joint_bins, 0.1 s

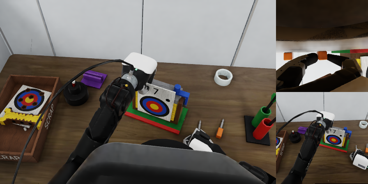R joints -18 -47 56 -4 -122 11 -16, 426 -176 13, 89 -6 -44, 9 99 5, 16, tips -5 125 180, -4 159 176, -14 122 115, -33 124 111, -52 128 109. L joints -35 -2 -13 -11 82 12 -68, 514 7 174, 15 -21 -97, 90 -38 22, 4, tips 9 133 173, 7 155 172, 17 123 114, 36 124 110, 55 128 108. Camera -3 21 815, 61 2 -79, 4 -100 0

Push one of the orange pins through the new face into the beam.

127 126 126 120 130 122 132 2 128 128 128 128 128 128 128 128 128 128 128 128 128 128 128 128 128 128 128 128 128 128 0 128 128 128 128 128 128 128 128 128 128 128 128 128 128 128
